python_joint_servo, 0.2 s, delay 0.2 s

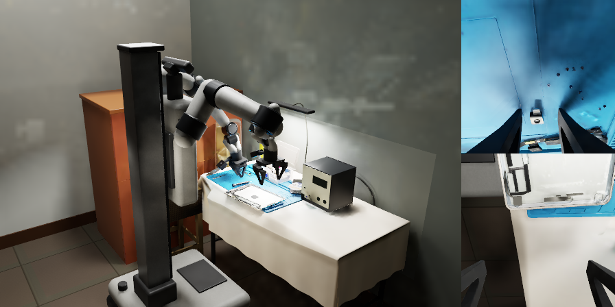R joints -54 73 -74 -141 -7 59 -58, 309 -182 145, 1 -1 -100, 100 0 1, 89. L joints -75 25 -114 -67 -51 -22 -16, 432 190 12, 20 -1 -98, 8 100 1, 32. Camera -731 -1366 832, 54 77 -34, 81 -58 0
right.servo_j([-0.939, 1.268, -1.293, -2.458, -0.125, 1.026, -1.008])
right.gripper.move(0.089)
left.servo_j([-1.314, 0.431, -1.993, -1.166, -0.891, -0.379, -0.288])
left.gripper.move(0.032)

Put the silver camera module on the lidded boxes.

left.servo_j([-1.297, 0.446, -1.960, -1.174, -0.919, -0.378, -0.297])
left.gripper.move(0.016)
